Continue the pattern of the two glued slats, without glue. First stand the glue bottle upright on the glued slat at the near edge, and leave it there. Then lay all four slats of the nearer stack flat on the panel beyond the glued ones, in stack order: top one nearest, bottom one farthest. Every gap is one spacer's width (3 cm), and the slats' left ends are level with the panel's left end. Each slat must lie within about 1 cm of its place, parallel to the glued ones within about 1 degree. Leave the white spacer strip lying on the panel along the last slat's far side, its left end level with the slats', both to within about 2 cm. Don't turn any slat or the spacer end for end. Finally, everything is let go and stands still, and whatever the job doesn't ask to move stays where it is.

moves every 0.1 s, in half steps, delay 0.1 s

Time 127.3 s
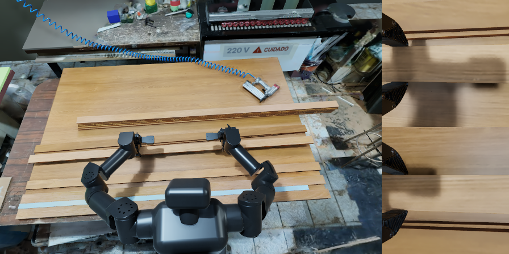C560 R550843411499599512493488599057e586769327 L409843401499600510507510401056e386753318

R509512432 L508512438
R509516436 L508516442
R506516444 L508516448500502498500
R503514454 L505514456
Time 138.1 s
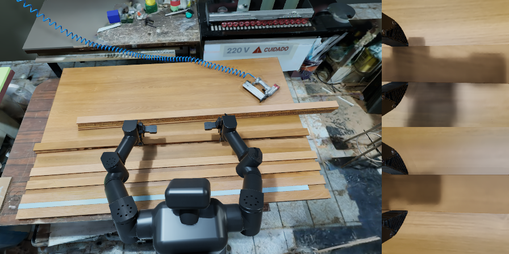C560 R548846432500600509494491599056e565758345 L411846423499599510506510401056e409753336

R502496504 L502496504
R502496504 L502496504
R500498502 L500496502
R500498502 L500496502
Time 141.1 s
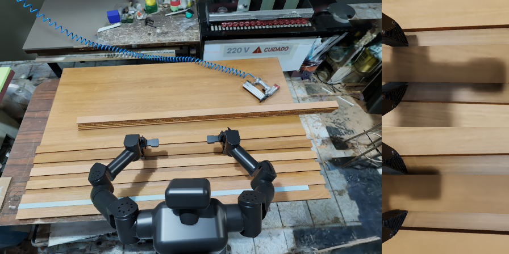C560 R552853412500599510494490599056e584768329 L415853403500599511506511401056e392758321

hold
hold
R500500500500500500514 L500500498500500500515
R500498500500500500514 L500500498500500500515
R500484500500500500511 L500486498500498500511
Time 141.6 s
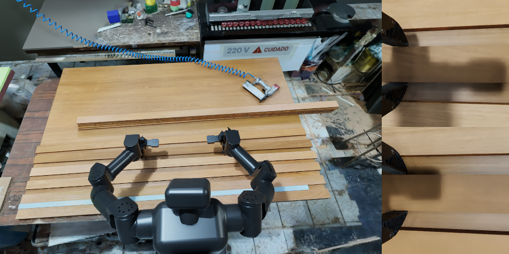C560 R552853412500599510494490599061e584768329 L415853403499599511506511401061e392758321

R498470500500500500505 L500472498
R498472532502500500506 L502470530500500500505
R498480560504498500505 L504478560500500500505
R499488548 L503486548
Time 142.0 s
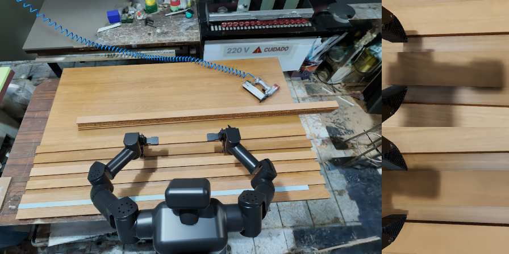C560 R552849415500599511493489599071e583766331 L415849407499599511506511401071e393756323

R499496540 L499496538
R499504540 L499502540
R499500542502500500500 L503500540502500500500
R500500534 L498500532
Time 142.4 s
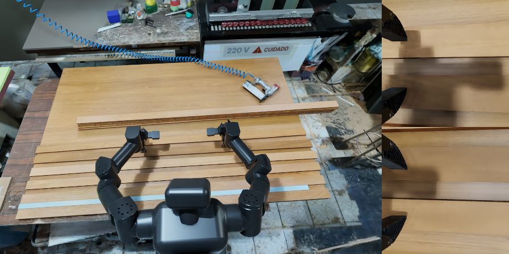C560 R552848425500599512493488599073e576763337 L416848416499599511506511401073e400756329

R499502520 L499500520
R499502516 L501498518
R499502516 L501500518
R499500516502500500500 L501500516
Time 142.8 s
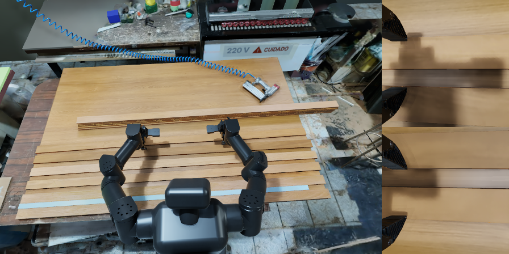C560 R552848429500599512493488599073e572761341 L416848420499599512506512401073e405755333

R499500516 L499500514
R499502512 L501500516
R499502514 L501500516
R499502510 L501498512
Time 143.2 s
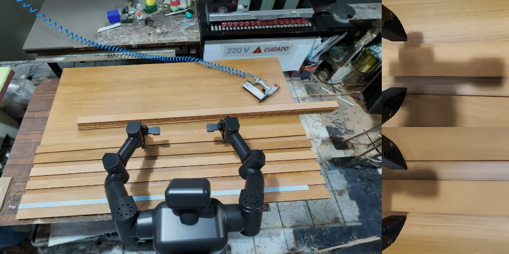C560 R552848432500599513493487599073e569760343 L416849423499599512506512401073e409755335

R500500504 L500498506
hold
hold
hold
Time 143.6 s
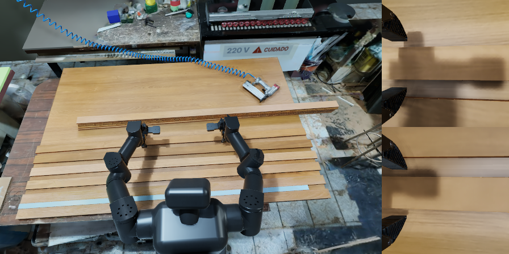C560 R552848433500599513493487599073e567758344 L416849424499599512507512401073e411754336

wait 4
R498510502 L500510500
R498520502 L500518502
R500520500 L500520500
R502516500 L498516500
R502514500 L498514500
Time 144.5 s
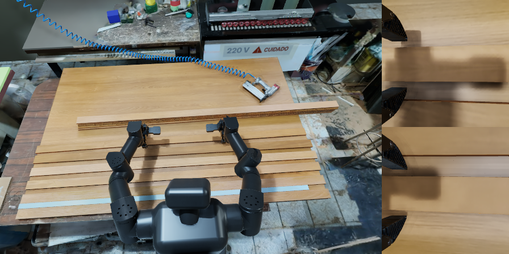C560 R551852434499599513493487599073e563758345 L416851425499599512506512401073e415755338

R502508500500502500477 L498508500500500500476
R502502500500502500477 L498502500500500500476
R500500500500500500482 L498500500500500500481
R500500498500500500492 L498500500500500500493
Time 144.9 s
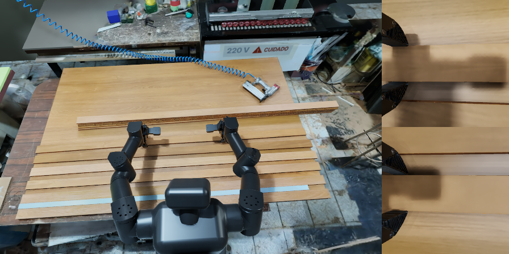C560 R552853434500599514493486599057e561758346 L416853425499599512506512401056e417755338

R500500498500500500493 L498500500500500500494
R500500498500500500494 L498500500500500500494
R500500498500500500494 L500500500500500500494
R500492500 L500492500500500500504
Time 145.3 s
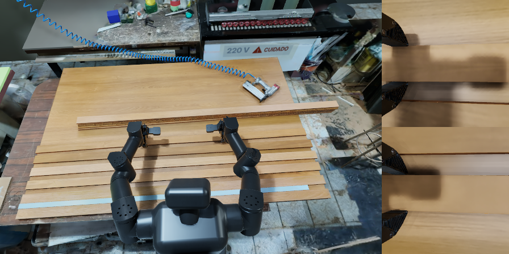C560 R551853434500599514493486599057e562758345 L416853425499599512506512401056e417755338

R500484500 L500484500
R500486504 L500486502
R500492504 L500492504
R502496504 L502496504
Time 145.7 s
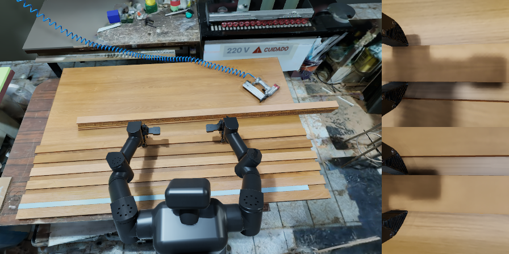C560 R551852433500599513493487599057e563758345 L416851424499599512506512401056e415755337

R502496504500500500504 L502496504
R502496504 L502496504
R502494506 L500494504
R502496504 L500494504
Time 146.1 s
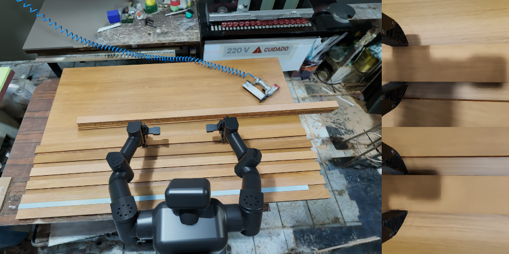C560 R551852433499599513493487599057e563758345 L416851424499599511506511401056e415755338

R502496504 L500496504
hold
hold
R506502500 L506500502
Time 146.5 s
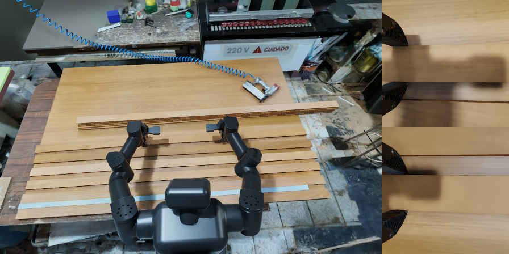C560 R551851434499599513493487599057e563758345 L416851425499599512506512401056e415754338

R510502499 L512500505
R510504499 L510502505
R506506498 L506504502
R502508498 L500506502
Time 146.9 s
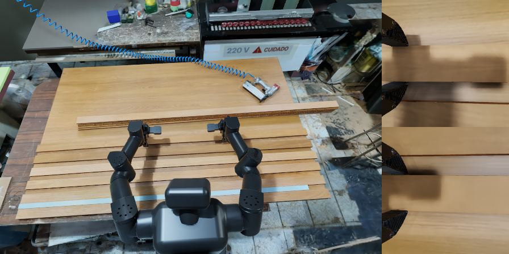C560 R553851434500599513493487599057e564758345 L418851425499599512506512401056e417754338

R498506500 L498506502
R498506500 L498506500
R498508500 L498508500
R498506498 L498508500
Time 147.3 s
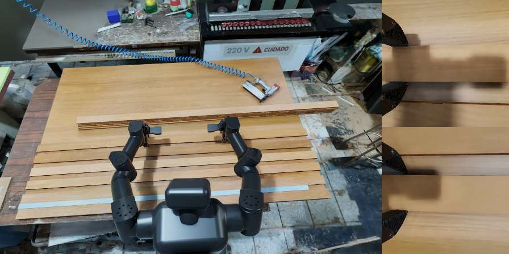C560 R553853434500599513493487599057e563758345 L418852425500599512506512401056e418755339

R498504498 L498504500
R498504498
R498504498
R498504498
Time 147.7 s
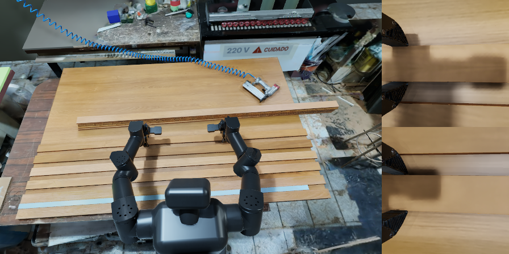C560 R553853434500599513493487599057e562757346 L418853426500599512506512401056e420755339

R498504498
R498502496
R498502496
R498502498
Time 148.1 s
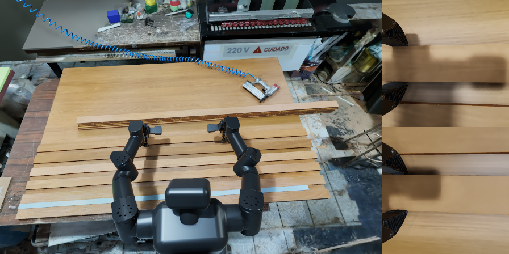C560 R553853434500599514493486599057e562757346 L418853426499599512506512401056e420754339

hold
hold
hold
hold
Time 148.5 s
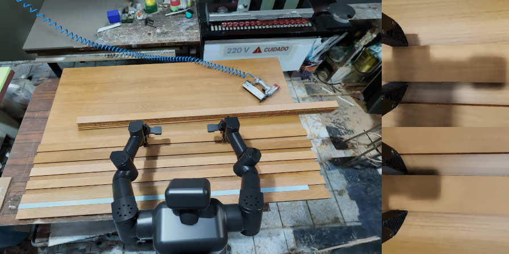C560 R553853434500599513493487599057e562757346 L418853426499599512506512401056e420754339

R500500498500500500514 L498500498500500500514
R500500498500502500514 L498500498500500500514
R500478498500502500511 L502480496500500500511
R502456500500500500505 L504462496500500500505
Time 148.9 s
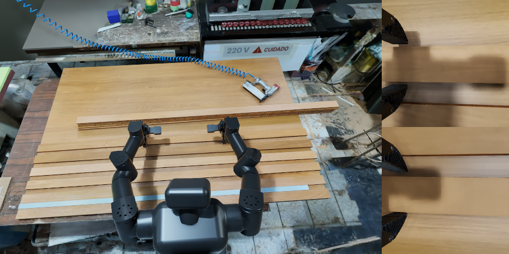C560 R553853433500599513493487599067e564758345 L417852426499599512507512401066e417754338

R500464476 L508468469
R500482444 L512482441498502500500
R499496424498500500500 L516496423494504498500
R497498454 L516498451
